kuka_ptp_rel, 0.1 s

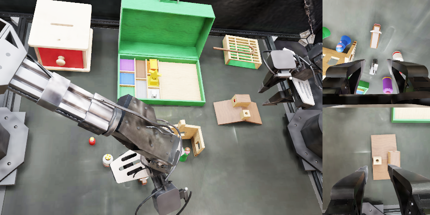R joints -20 -32 46 8 55 -25, 68 -222 155, 0 35 -94, 100 1 1, 32. L joints -18 14 13 13 71 46, -63 105 84, 22 4 -97, -36 93 -4, 40. Camera -260 191 700, 46 -21 -86, -10 -98 19

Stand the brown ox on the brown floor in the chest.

R: PTP_REL {A1 0.16, A2 0.14, A3 -0.09, A4 -0.06, A5 0.02, A6 0.22}
R: GRIP(31.5)
L: PTP_REL {A1 0.01, A2 0.46, A3 -0.44, A4 -0.37, A5 -0.11, A6 1.30}
L: GRIP(40.0)
